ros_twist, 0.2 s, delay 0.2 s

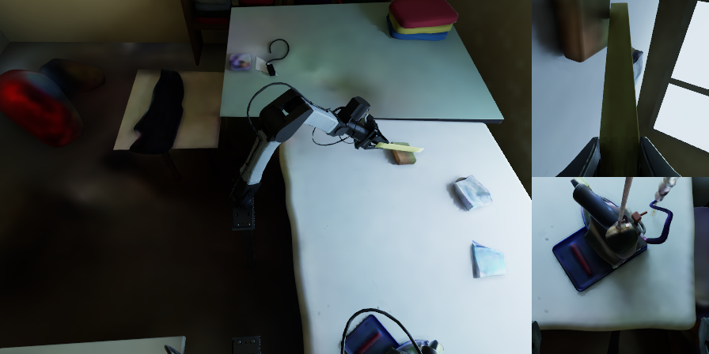R 274 -306 319, 49 2 -87, 2 -100 -1, 98. L 520 417 128, 88 -22 -42, 45 10 89, 25. Camera 55 -208 967, 3 52 -85, 100 -6 0

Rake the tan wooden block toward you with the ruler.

right_twist: {linear: {x: 0.000, y: 0.000, z: 0.000}, angular: {x: 0.00, y: 0.00, z: 0.00}}
right_gripper: {position: 0.098}
left_twist: {linear: {x: -0.042, y: -0.007, z: 0.056}, angular: {x: 0.03, y: 0.01, z: -0.01}}
left_gripper: {position: 0.000}
